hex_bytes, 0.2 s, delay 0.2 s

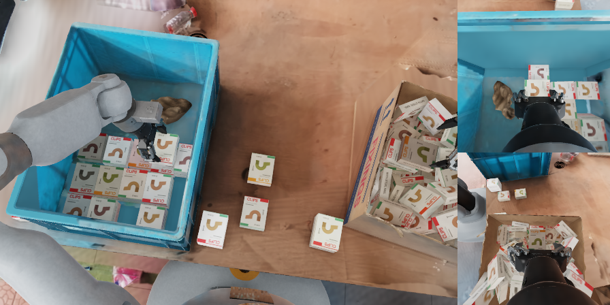R 509 953 361, -32 94 11, 33 0 94, 102. L -185 1083 408, 25 97 -4, -15 0 -99, 80. Camera 1177, 0 94 34, 100 0 0

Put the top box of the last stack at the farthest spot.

8008008008008008000098BA7E86808028008039C7
